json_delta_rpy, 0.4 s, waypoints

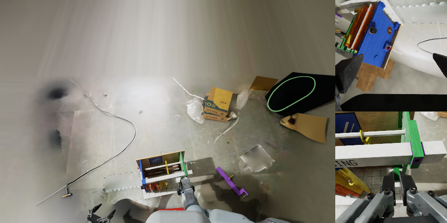R 362 -44 227, 72 15 -68, 21 -98 0, 9. L 217 358 211, 72 -48 -50, 34 87 -36, 100. Camera 41 14 1564, 50 2 -87, 1 -100 -2

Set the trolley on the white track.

{"right": {"position": {"x": -0.8, "y": 6.8, "z": -1.0}, "grip": 0.00}, "left": {"position": {"x": -0.1, "y": 0.0, "z": 0.0}, "grip": 1.00}}
